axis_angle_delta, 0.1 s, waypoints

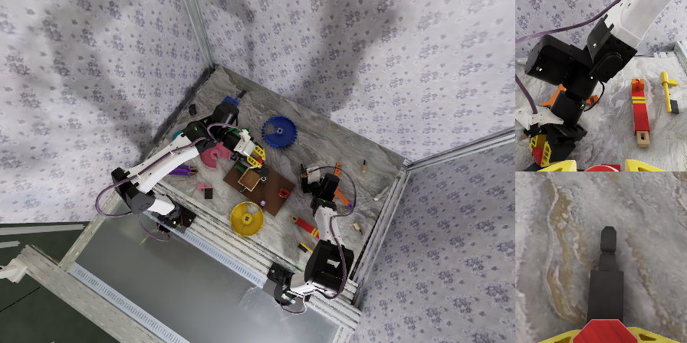R 447 -148 26, 49 51 -71, 71 -70 -2, 17. L 331 39 307, -3 -97 -25, -100 3 -1, 19. Camera 168 -44 942, 20 11 -97, 50 -87 0

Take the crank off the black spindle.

right position: 0.5 -0.2 -1.2; rotation: 0.21 -0.93 -0.29 1.7; gripper: 0.0
left position: 0.0 0.0 0.0; rotation: -0.54 0.13 0.83 0.2; gripper: 0.0
